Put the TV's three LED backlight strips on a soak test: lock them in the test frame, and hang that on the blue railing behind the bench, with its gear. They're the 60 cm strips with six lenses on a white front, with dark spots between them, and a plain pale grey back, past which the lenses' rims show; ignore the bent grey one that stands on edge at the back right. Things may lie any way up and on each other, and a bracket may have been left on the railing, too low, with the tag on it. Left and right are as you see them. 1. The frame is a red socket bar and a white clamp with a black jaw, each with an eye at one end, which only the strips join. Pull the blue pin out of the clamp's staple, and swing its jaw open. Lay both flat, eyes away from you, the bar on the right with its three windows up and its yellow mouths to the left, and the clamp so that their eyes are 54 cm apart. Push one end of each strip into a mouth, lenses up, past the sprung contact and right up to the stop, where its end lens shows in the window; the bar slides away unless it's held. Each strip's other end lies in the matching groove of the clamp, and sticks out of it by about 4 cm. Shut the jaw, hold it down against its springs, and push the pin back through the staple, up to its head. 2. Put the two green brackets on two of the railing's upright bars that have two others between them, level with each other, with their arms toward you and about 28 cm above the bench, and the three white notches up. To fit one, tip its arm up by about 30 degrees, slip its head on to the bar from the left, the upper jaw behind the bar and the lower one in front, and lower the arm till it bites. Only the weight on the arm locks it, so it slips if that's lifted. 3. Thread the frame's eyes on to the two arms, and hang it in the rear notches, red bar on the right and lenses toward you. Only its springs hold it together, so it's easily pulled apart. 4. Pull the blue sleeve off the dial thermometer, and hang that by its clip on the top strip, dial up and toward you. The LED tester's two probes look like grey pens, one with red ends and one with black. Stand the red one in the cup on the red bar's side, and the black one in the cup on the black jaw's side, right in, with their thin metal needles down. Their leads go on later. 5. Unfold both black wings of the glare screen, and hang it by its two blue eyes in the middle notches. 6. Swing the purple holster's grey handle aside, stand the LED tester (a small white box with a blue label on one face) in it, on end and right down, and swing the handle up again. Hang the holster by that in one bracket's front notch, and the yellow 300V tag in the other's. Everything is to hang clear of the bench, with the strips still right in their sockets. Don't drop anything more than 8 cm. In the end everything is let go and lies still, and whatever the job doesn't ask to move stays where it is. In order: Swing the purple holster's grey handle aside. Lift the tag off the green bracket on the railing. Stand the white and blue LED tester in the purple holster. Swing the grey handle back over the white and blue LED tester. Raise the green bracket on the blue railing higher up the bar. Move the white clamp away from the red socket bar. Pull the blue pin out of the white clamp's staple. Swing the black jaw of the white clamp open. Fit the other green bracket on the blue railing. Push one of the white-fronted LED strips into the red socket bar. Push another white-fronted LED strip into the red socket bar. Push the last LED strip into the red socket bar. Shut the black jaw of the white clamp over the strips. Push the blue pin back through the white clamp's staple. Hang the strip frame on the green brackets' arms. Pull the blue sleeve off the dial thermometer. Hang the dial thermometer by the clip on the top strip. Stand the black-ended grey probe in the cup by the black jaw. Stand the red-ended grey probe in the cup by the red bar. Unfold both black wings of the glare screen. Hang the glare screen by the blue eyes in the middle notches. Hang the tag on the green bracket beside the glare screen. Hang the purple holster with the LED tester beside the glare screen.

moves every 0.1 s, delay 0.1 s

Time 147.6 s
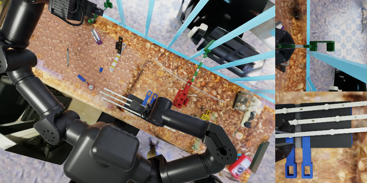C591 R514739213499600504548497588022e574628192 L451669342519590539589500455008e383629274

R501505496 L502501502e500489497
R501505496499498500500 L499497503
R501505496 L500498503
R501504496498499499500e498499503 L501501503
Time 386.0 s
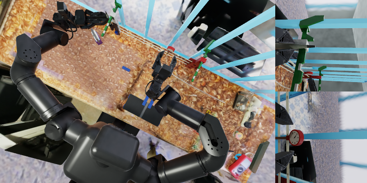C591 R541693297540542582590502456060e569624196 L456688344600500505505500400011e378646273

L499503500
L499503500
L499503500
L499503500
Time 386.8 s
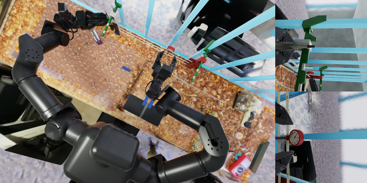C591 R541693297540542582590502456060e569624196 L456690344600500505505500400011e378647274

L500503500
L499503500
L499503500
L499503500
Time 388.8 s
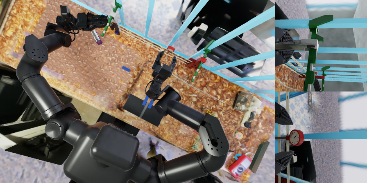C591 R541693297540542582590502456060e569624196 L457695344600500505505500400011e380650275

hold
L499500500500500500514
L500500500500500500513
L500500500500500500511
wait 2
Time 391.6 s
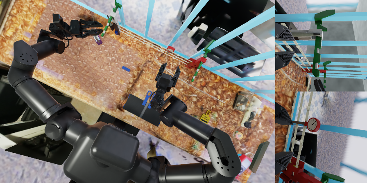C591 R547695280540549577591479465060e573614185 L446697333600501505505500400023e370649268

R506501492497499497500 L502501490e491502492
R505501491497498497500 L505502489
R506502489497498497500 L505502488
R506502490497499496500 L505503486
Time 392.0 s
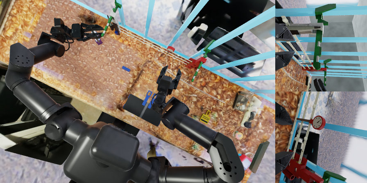C591 R549696276541551576591474468060e573612181 L448698328600501505505500400023e367649265

R506502490496499496500 L505502487
R506502490496498497500 L506502487
R506501490497498497500 L506502487
R506501490497499497500 L505502488
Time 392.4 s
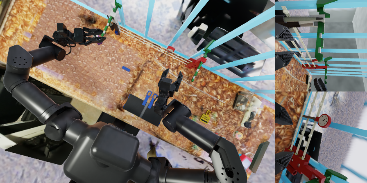C591 R550697273541552574591469472060e573610179 L450699324600501505505500400023e365649264

R505502490497498497481 L505502488500499499510
R506502490497498497481 L506502488500499499509
R507503490496498497485 L507503487500500500507
R506502490496498497494 L507503487
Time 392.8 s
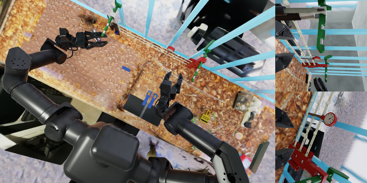C591 R552698269541554573590464476044e574608176 L452700319600500506506500400031e364649262

R506502490497499497500 L507503487
R506502490497499497500 L506503487
R506503490496498496500 L507503487
R506502491497498497500 L506502489
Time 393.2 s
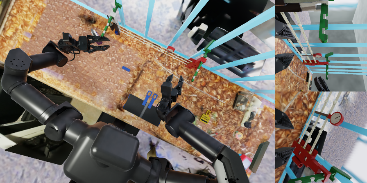C591 R555699265542556571589458481041e574606172 L456702313600500506506500400032e363650261

R506501491497498497500e503499490 L506503489
R506502490497498497500 L507504488
R505502491497498497500 L507505486e496505496
R506503490496498497500 L507505486e496505495
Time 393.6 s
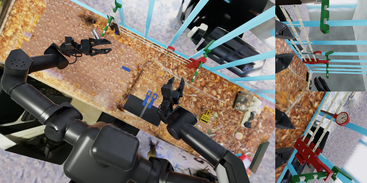C591 R557700261542557570587454485041e574605169 L459703308600500505505501400032e362650261

R506502490496498497500 L507504488
R506501490497498497500 L508504487
R506502490497498497500 L508504486
R506503491497499497500 L506504488
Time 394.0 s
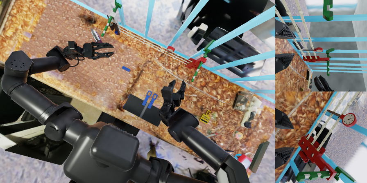C591 R559701258543559569586450490041e573603167 L461704305600500506506501400032e362651260

R506502491497498497500 L506505487
R505502491497498497500 L507505487
R506502490496498498500 L508505486
R506503490496498498500 L508505486
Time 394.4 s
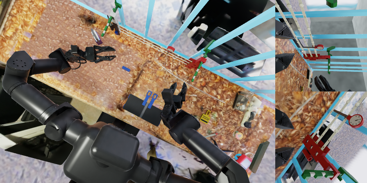C591 R561702253543561567584446496041e573601164 L464706299600500506506501400032e362651261

R507501491497498497500 L508504486
R506502491497498497500 L508505486e498503498
R506502490497498497500 L508504487499500501500e498503498
R506503491497498497500e503502491 L506505489
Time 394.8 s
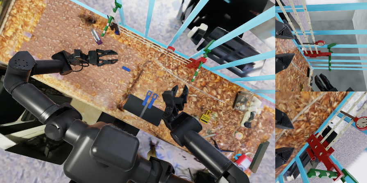C591 R563703250543562565582443501041e573600161 L467708294600501506506500400032e363652262

R506503491496498497500e503502491 L507503489498500501500
R505503491496498498500 L509504488
R505501492497498498500 L509504487498500502500
R506502490497498497500 L508505486498500503500e491502490
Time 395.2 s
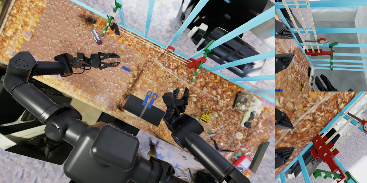C591 R565704247543564563580440506041e573600159 L470710290600503506506499400032e363652261

R506502490497497497500 L507502488498500502500e490502489
R505503490496497497500 L508500490498499501500
R506503490496498497500 L509501489499499502500
R505502491497498497500 L507502489499500502500
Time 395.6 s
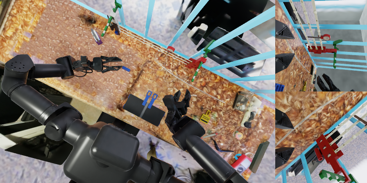C591 R567705242544565562577437512041e573599156 L474712284600507506507496400032e360652258

R506502491497498498500 L507501491498500502500
R506503490496498498500 L508503489497499503500
R507503489496498497500 L509502489498499503500
R507503489496497497500e502502491 L509500490498499503500
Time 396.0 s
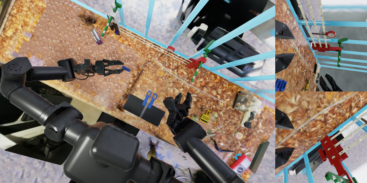C591 R569706239544567560574435518041e572598154 L476714280599512507508492401032e359651257

R507503489496497497500e503503490 L509501489498500504500
R507503490497497497500 L509503487498500504500
R506503490496497497500 L509503488498500504500
R506504488495498497500 L508504486496500504500
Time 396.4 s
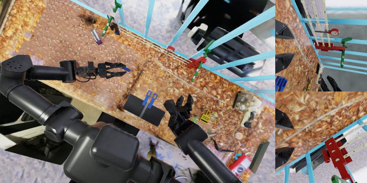C591 R572707235544568559571433524041e572598151 L479715277598517508510490401032e360648259

R507503488496497497500 L509504487496500505500
R508504487496497497500 L509505487496499505500
R508504487495497497500 L508504487497499505500
R507504488495497497500 L508504486497500505500
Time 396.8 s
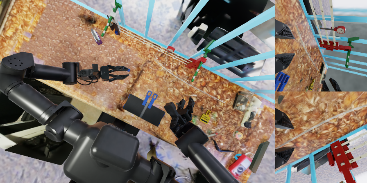C591 R574709230544570556567432531041e572597148 L482717272597524508512486402032e363645262

R508503488496497497500 L509504486496500505500
R505502492497498498500e502503493 L506502491498500503500
R505502491497498498500 L505502491498499503500e500498500
R506503490496497498500 L505504491497498505500e501497501
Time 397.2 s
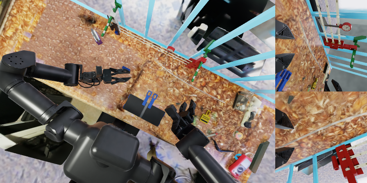C591 R577710226545571554562432539041e571597146 L485719268595531509515482403032e365642264

R508504487495497497500 L508501490496499505500
R508504487495497497500 L508502490497499505500
R508504487495497497500 L508502489497499505500
R508504488496497497500 L506503488496499504500
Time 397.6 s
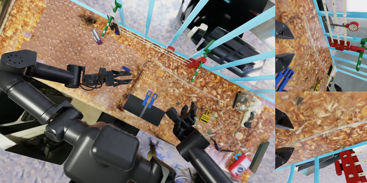C591 R579712222545573551558432545041e570596143 L488720265592537509518479404032e367640265

R508504488496497497500 L506503489497499504500
R508504486495497497500 L506504490497498505500
R508504486495497497500 L507503489496498505500
R508504487495496497500 L507504488496499505500
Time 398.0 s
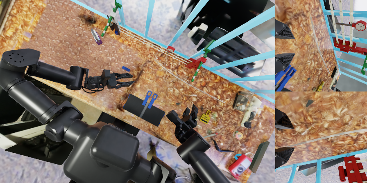C591 R582713217545574549553433552041e569595142 L490721261589544510523476406032e369639267

R508505486495496497500 L507504488497499506500
R508504487495497497500 L506503489497499505500
R508504487495498497500 L506502488497499504500e507501505
R508504487495497497500 L505505489497498505500e509501506
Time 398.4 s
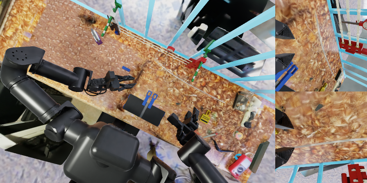C591 R586715212546576546547435560041e567593141 L492723258585552511528473408032e374638271

R508505486495496498500 L506504489496498505500
R508504486495497498500 L506504488496499505500
R509504486495497497500 L506504488497499505500
R507504488495497497500 L506503489497499505500
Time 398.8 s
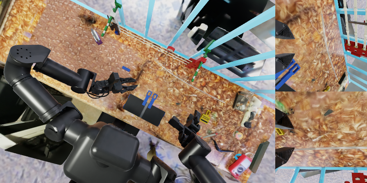C591 R588716208546577544542438566041e566592141 L494724255581557511533471410032e379638273

R507505487495497498500 L505503489497499505500
R507506487495496498500 L505503490498498505500
R508506485495497498500 L506503490497498505500
R509505486495497498500 L506503489497498505500
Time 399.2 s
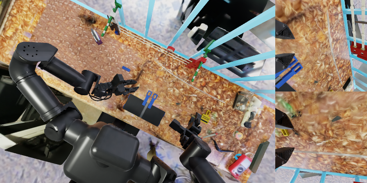C591 R591718202546579541535441573041e564590142 L496726252575565512539470413032e387636277

R509505486495496498500 L506503490498498505500
R509505487495497498500e495494512 L506503489497498504500
R509506486495498498500e496495514 L506502490497498504500
R509505487495496497500 L505503490497498505500
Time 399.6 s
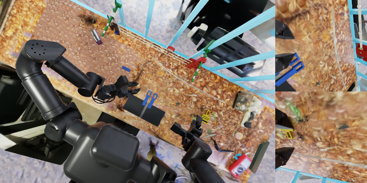C591 R594720198546580539529445578041e562588145 L498728249570570513545470416032e394636280

R509505486494496497500 L506503490497498505500e516504505
R509505486494497498500 L506503490498498505500e516505505
R509506486495497498500 L506503490497498505500
R509505487495497498500 L506502490497498504500
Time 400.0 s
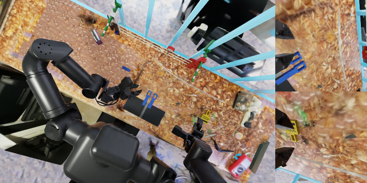C591 R597722193547581536523450584041e561587149 L500729246564576512551470419032e401637282

R508505487495496498500 L506502492498498504500
R509505487495496498500 L505503492498497504500
R509506486495497498500 L506503493498497504500
R509506486495496498500 L505504492498497505500
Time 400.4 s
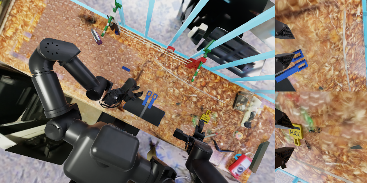C591 R600724188547582533517455588041e561587152 L502731243558580513557471423032e409637283

R509506486495496498500 L506503492499497505500
R509506486495497498500 L506503492498497504500
R508505488495497499500 L505503492498497504500e514508501
R509505487494496499500 L505503493498497505500
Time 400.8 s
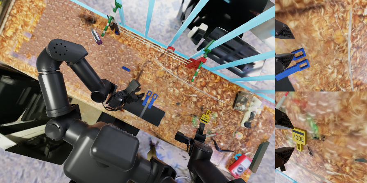C591 R603726184547583530510461591041e561587156 L504732241551585514563474427032e416639284

R510505486494496498500 L506503492498497505500
R509506486495496498500 L507503493499497504500
R509506487495496498500 L506503493498497504500
R510505487495497498500 L505503493498497505500
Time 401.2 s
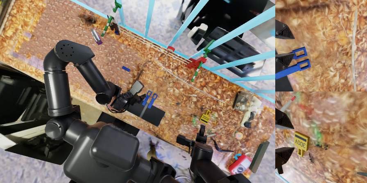C591 R606728179547584527504467594041e562588160 L505734238544589514568477430032e423641283

R510505487495496498500 L506503494499497504500
R510506487495496498500 L506503493499497504500e516510498
R510506486494496498500 L504504493498496505500
R509506487495496498500 L505504492498496505500
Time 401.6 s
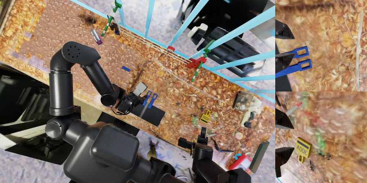C591 R609730175547585524498474596041e564591163 L507735236537592514573481435032e429643283

R510506487495496498500 L506504493499497504500
R509506487495496499500 L506503493499497504500
R510506487495496499500 L505504494499496505500
R510506487495496499500 L505504493499496504500
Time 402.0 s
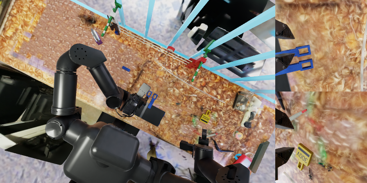C591 R613732170548585522491480598041e565593167 L509736234530594515578485439032e435646281

R509507487494496499500 L505504493499497504500
R509507488494496498500 L504504493499497505500
R509506488495496498500 L505503495499496504500
R508506488496496499500 L505504494499496504500
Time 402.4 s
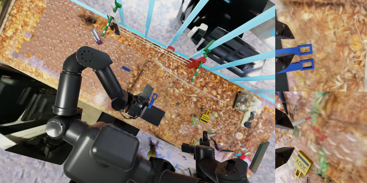C591 R616734166548586519486486598041e567596170 L510738232524596515581489443032e441648280

R507505491497497499500 L504503495499498503500
R507505492497498499500 L504503496499498502500
R506506493497498500500 L502504498500498503500
R507506493497498500500 L502504497500498503500
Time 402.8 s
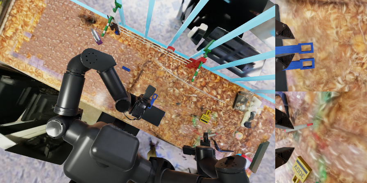C591 R618736163548586517482491598041e569599172 L511739231519597515584492447032e445649278

R506506494497498500500 L503504497500498502500
R505505494e505505497 L502504497500498502500
R504505495498499499500e505505496 L502503497
R504504495498499499500 L502502498499499502500
